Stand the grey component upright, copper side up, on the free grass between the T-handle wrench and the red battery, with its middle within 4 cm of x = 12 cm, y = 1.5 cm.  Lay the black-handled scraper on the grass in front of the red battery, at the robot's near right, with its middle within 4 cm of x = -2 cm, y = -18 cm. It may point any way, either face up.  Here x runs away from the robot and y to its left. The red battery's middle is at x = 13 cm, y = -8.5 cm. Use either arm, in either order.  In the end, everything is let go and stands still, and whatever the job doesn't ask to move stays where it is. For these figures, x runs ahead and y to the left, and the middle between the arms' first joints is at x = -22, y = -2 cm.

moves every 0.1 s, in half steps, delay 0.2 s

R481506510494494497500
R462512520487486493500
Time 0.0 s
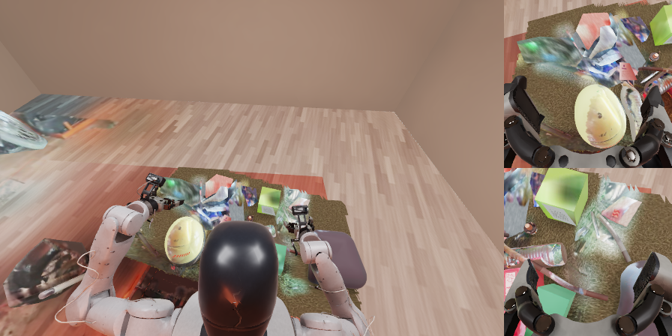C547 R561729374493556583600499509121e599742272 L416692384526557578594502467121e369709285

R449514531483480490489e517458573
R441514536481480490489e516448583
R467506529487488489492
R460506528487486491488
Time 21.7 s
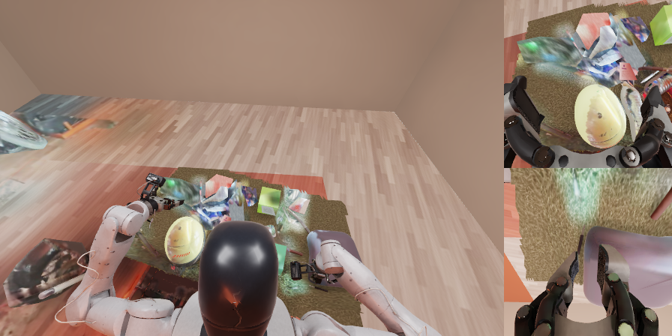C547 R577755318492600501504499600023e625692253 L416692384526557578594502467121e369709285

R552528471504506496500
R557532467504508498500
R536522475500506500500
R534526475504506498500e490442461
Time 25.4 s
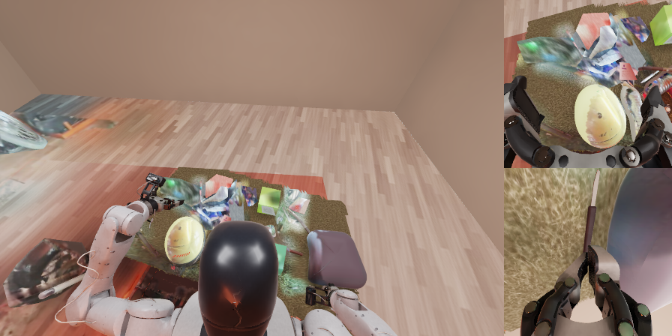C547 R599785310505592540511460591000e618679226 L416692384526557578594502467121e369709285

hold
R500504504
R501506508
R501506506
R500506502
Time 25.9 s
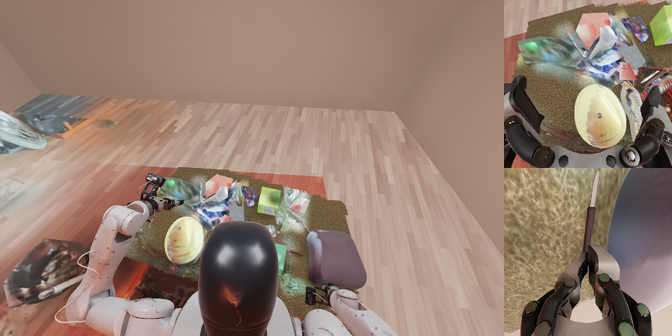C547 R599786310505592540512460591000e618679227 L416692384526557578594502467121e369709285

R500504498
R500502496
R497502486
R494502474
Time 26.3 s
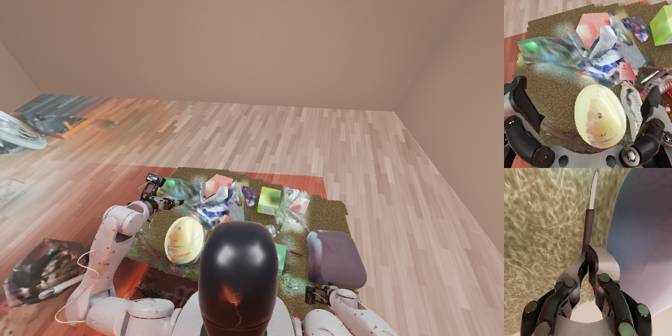C547 R599786311505591540512459591000e619680228 L416692384526557578594502467121e369709285

R491502465
R488502459
R489502463
R489502465
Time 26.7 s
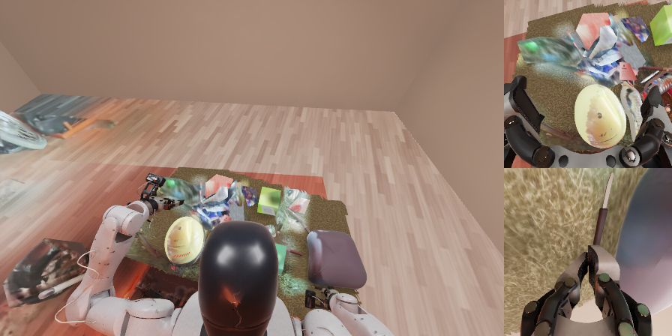C547 R598787306506591541511459591000e617678225 L416692384526557578594502467121e369709285

R492492479492502503500
R493482489482506504500
R495476507478508504514
R489478513476506506510
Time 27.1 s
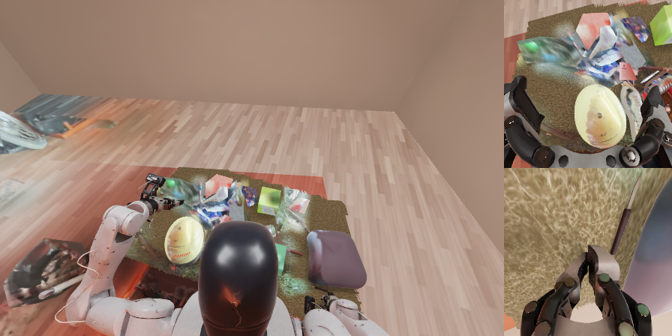C547 R596786300505594535514465593000e615675223 L416692384526557578594502467121e369709285

R488482517478504504516e526520544
R490488517480504502509e524516546
R487494511482504504506
R489494509484504503508
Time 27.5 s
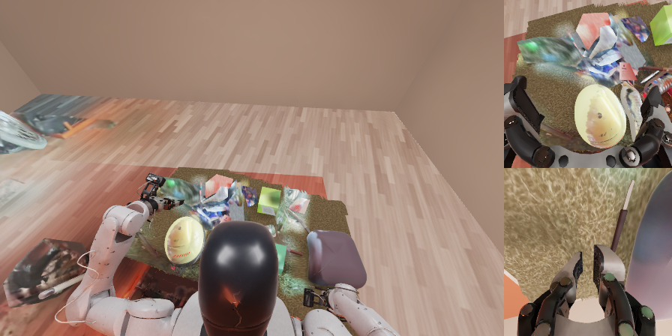C547 R595783300503598519520481596012e618678226 L416692384526557578594502467121e369709285

R491494509484504503507
R489494511484504503500
R493494511490502501500
R497496510
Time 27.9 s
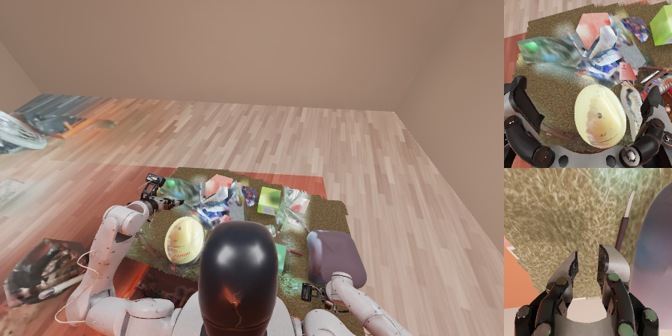C547 R592782300500600503525497597024e622682235 L416692384526557578594502467121e369709285

R498500504
hold
hold
hold
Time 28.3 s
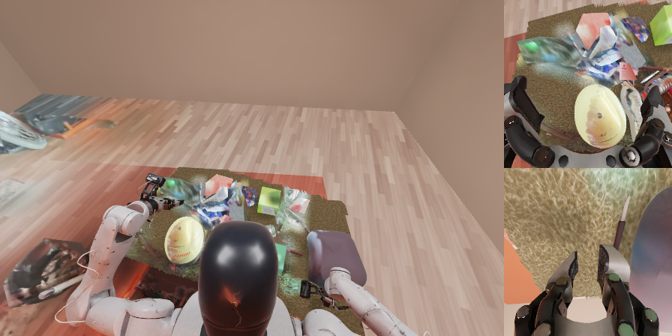C547 R591781301500600500525500597024e623683238 L416692384526557578594502467121e369709285

R513500507514496499483
R525502512526492496483
R529502505530492493482
R529502505532492495492
R528502503530492495500
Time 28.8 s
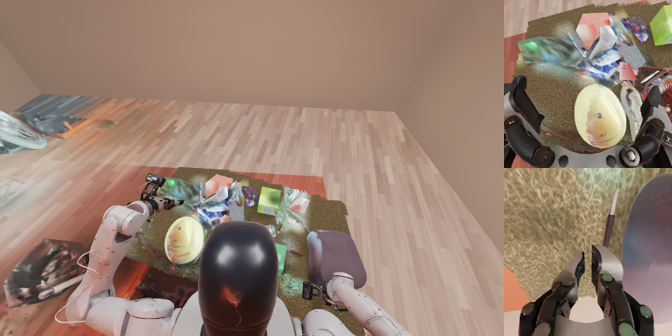C547 R595782304502599514520486597004e621681232 L416692384526557578594502467121e369709285

R532504501530494493500
R526510504526494496500
R522516504522494496500
R515520509512496499500e507494515
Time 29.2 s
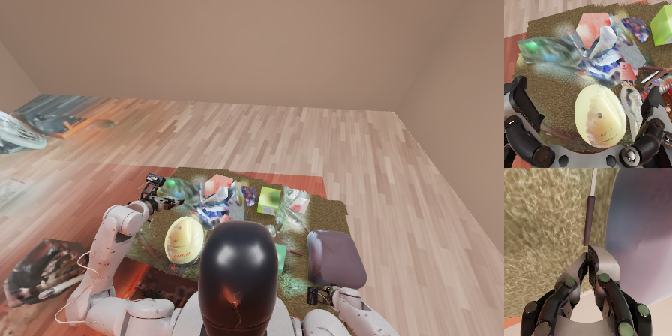C547 R600781308505593536513464592000e616677223 L416692384526557578594502467121e369709285

R505526508e517504529
R501522508
R499518506
R500512500
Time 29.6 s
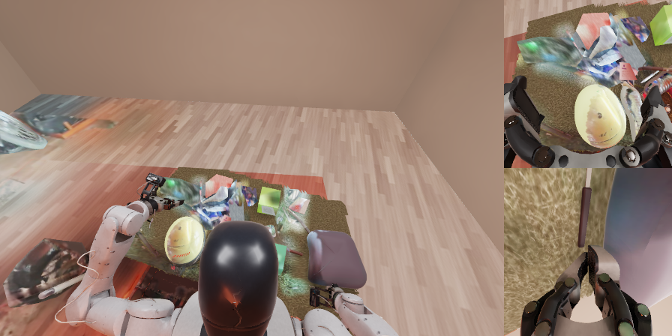C547 R603785310505589546510454588000e617676225 L416692384526557578594502467121e369709285

R500506498
R499504492
R497502490
R492502481
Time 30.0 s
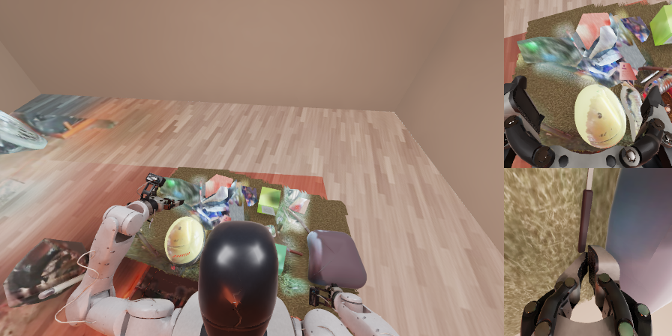C547 R604787311505589546510454588000e618677227 L416692384526557578594502467121e369709285

R489502473
R485504469
R483504467
R481504470
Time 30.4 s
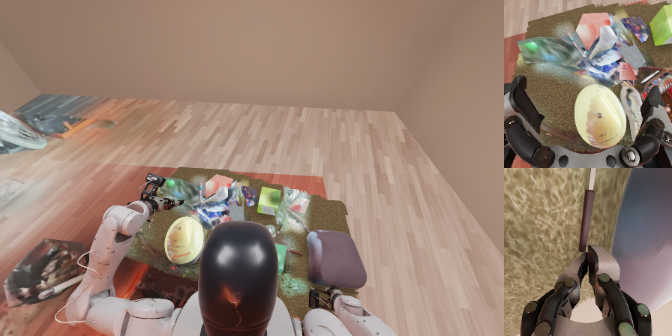C547 R603787308505588546510453588000e617676225 L416692384526557578594502467121e369709285

R481504472
R486496481492506503500
R493486491486512503500
R494482503480518506514
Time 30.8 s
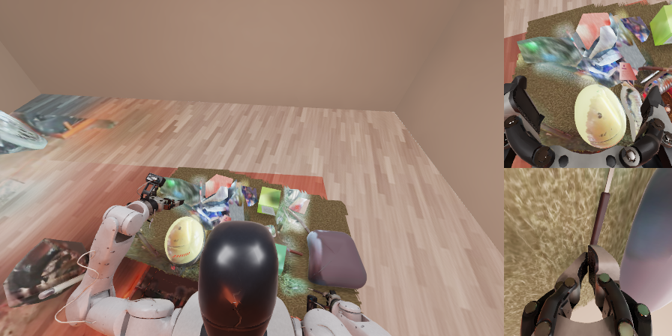C547 R600787304505589546510454588000e616674224 L416692384526557578594502467121e369709285

R493484507477520508507
R487486513479520508507
R487488513479520508500
R485490511479520508509
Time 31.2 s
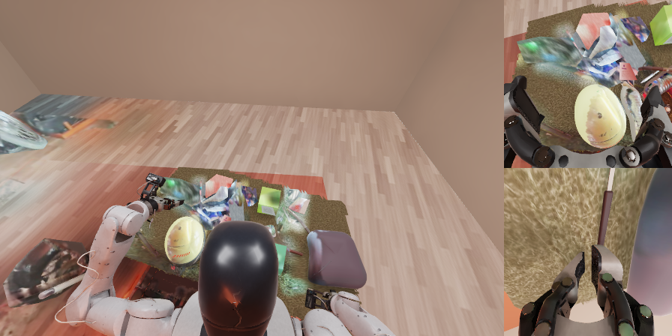C547 R598785301505596527526472592007e617677225 L416692384526557578594502467121e369709285

R487492511478520506508
R491496511486510505505
R491496511488510505505
R490496503480518506500
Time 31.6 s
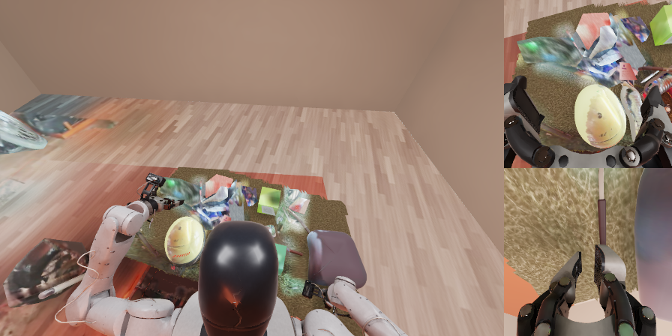C547 R595784301503599510541490591015e621682233 L416692384526557578594502467121e369709285

R493496509486512505500
R499496510
R500498504
hold
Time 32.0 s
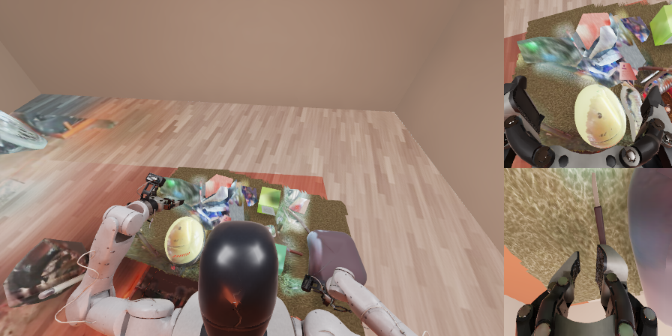C547 R594783302500600500549500587019e623684238 L416692384526557578594502467121e369709285

hold
R494502503500488500507
R490506503500476500507
R486508503500474500517
R486508499500476500514
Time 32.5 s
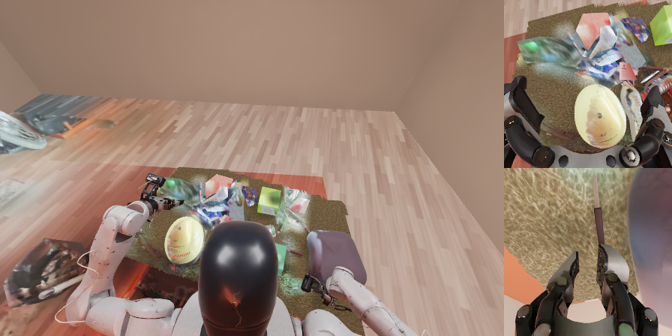C547 R594784302500600500546500589022e623685239 L416692384526557578594502467121e369709285

R488506499500484502508
R490506497498488502511
R490508499498486500510
R490508499500490500506
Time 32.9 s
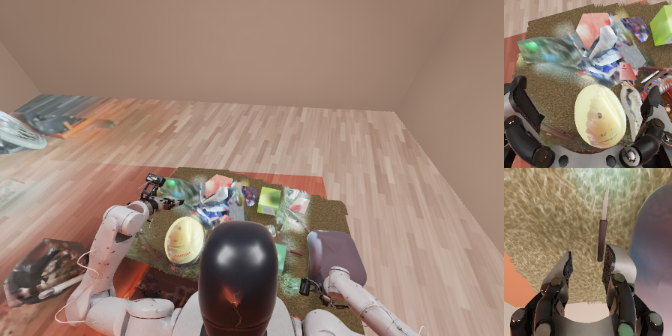C547 R592785303500600500532500595038e624685241 L416692384526557578594502467121e369709285

R492504499
R496502496
R496502496
R498502496
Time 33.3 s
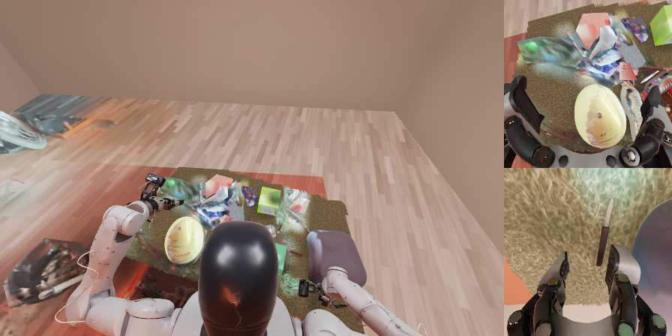C547 R591786303500600500525500597047e624686242 L416692384526557578594502467121e369709285

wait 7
R498504500
R498510500
R500510500
R502510500
R500508500
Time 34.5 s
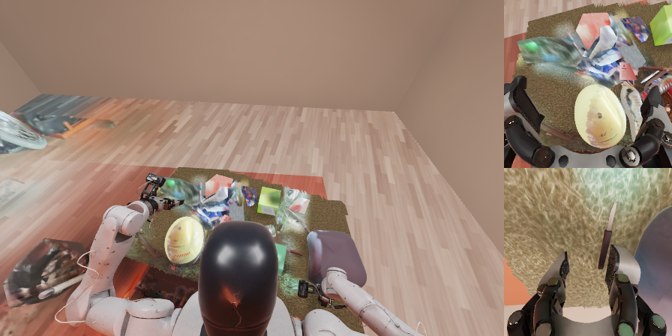C547 R590787303500600500525500597047e624686243 L416692384526557578594502467121e369709285

R500506500500500500460
R500504500500500500460
R502500500500500500463
R502498502500500500482e503504508
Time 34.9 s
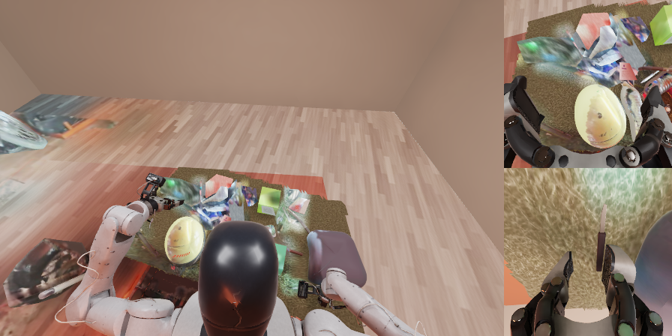C547 R590787302500600500525500597027e624686243 L416692384526557578594502467121e369709285

R502498502500500500494
R502498502500500500494
R500498502500500500494
hold
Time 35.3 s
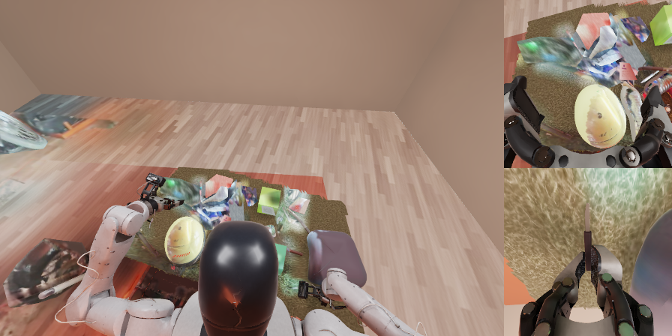C547 R590787302500600500524500597006e624686243 L416692384526557578594502467121e369709285

hold
hold
hold
R502500502500502500514
R502500502500500500507
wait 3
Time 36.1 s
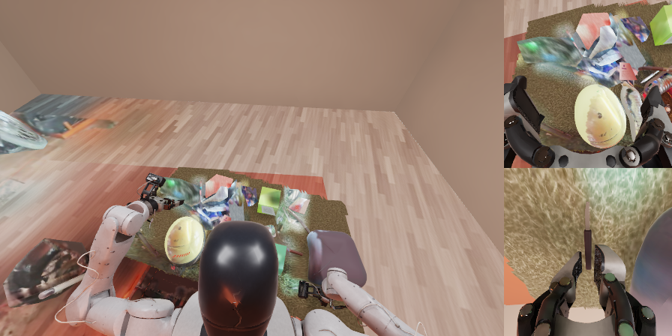C547 R590787302500600500525501597014e624686243 L416692384526557578594502467121e369709285

hold
R500504502
R498506502
R498506498
R498504496
R500502496500502500486
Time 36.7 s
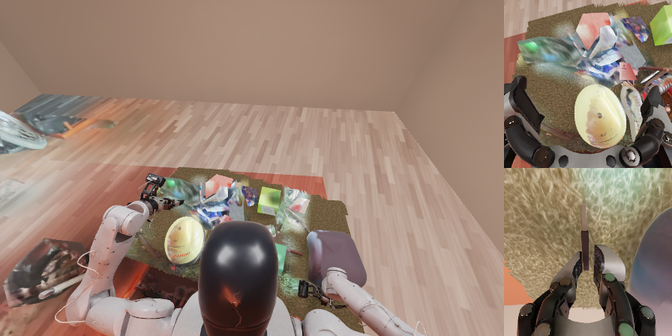C547 R590787303500600500524500597013e624686243 L416692384526557578594502467121e369709285

R500502498500502500486
R500502496500500500494
R500500496500500500494
R500500496498500500494
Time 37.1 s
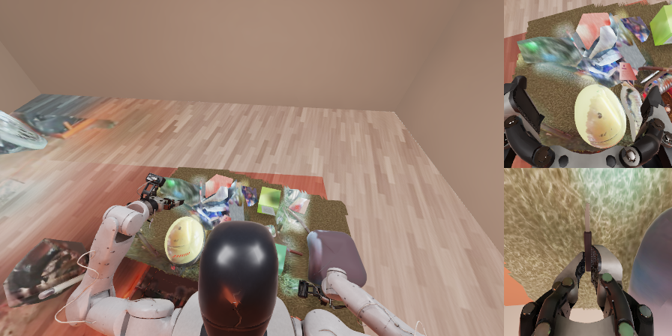C547 R590788303500600500525500597006e624686243 L416692384526557578594502467121e369709285

R498502496
hold
hold
hold
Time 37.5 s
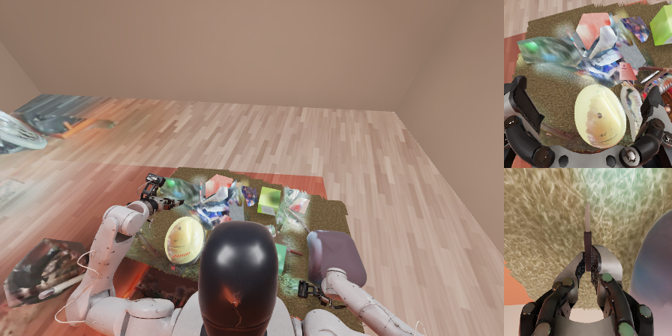C547 R590788303500600500525500597006e624686243 L416692384526557578594502467121e369709285

R496488498
R490476501
R467470509502494500494
R445468513502488500494
R447476513502488502494
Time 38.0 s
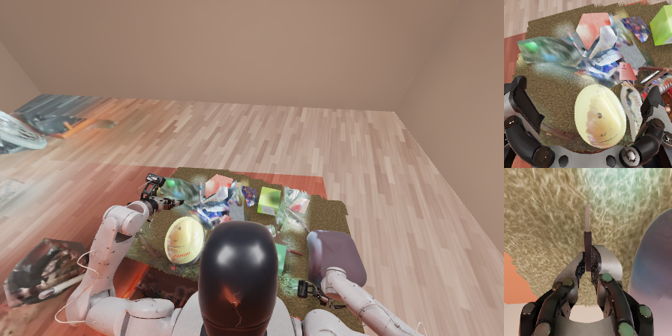C547 R589785302500600499525501597006e624686243 L416692384526557578594502467121e369709285

R443488515502486502494
R435496514500482500494
R431498514500480502494
R431500514500482502494
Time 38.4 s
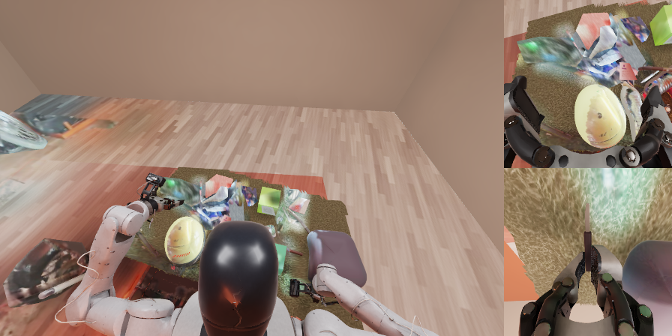C547 R578782305501600500516500599006e625689250 L416692384526557578594502467121e369709285

R427500515500482500494
R431498512500482500494
R429500513500490502494
R431502512
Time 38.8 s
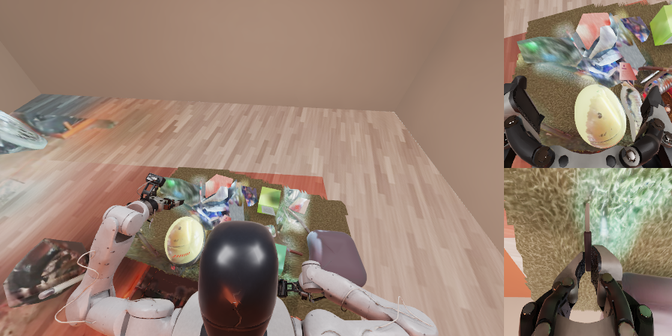C547 R565782308501600499504501600006e625695265 L416692384526557578594502467121e369709285

R439502512
R460502506
R470508505
R474514502
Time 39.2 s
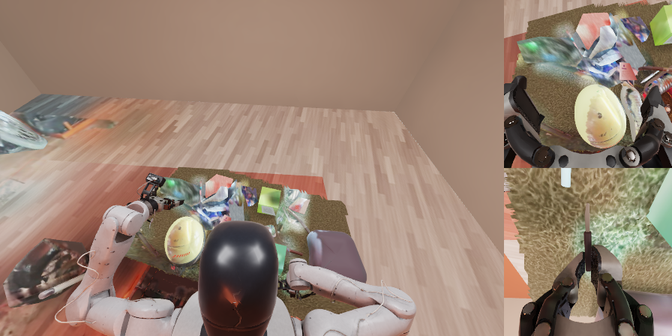C547 R553782310500600500502500600006e622701278 L416692384526557578594502467121e369709285

R474514500
R480512500
R484510499
R488510499e492492523
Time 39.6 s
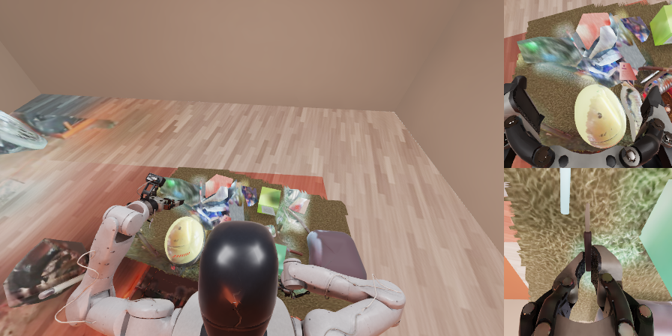C547 R548784311500600500502500600006e619704284 L416692384526557578594502467121e369709285

R494506499e494486521
R498504504
R496508502
R496512500
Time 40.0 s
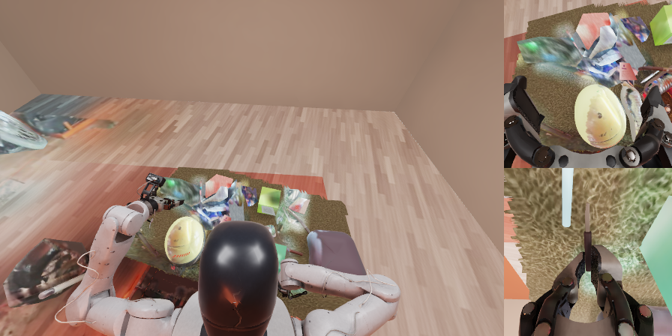C547 R545786311500600499502501600006e617704288 L416692384526557578594502467121e369709285

R496512496
R498506496e497490510
Re499488510
hold
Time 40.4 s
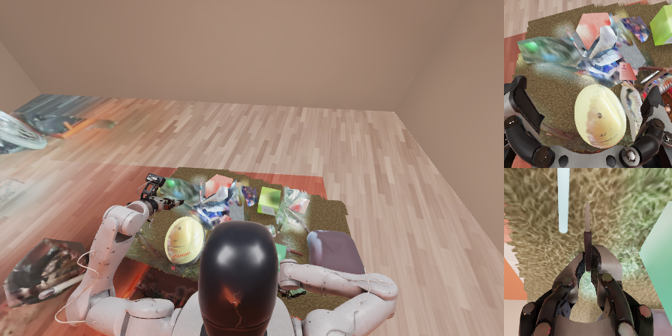C547 R544788311500600500502500600006e617704289 L416692384526557578594502467121e369709285

hold
hold
hold
R500500500500500500520
